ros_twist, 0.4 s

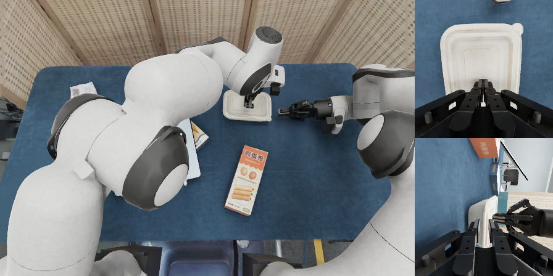R 575 -279 57, -1 97 -26, -2 26 97, 15. L 604 -140 66, 1 1 -100, -100 4 -1, 2. Camera 137 -19 826, 38 2 -92, 6 -100 0

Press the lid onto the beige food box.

right_twist: {linear: {x: -0.001, y: 0.000, z: 0.000}, angular: {x: 0.00, y: 0.00, z: 0.00}}
right_gripper: {position: 0.015}
left_twist: {linear: {x: 0.000, y: 0.000, z: 0.000}, angular: {x: 0.00, y: 0.00, z: 0.00}}
left_gripper: {position: 0.000}
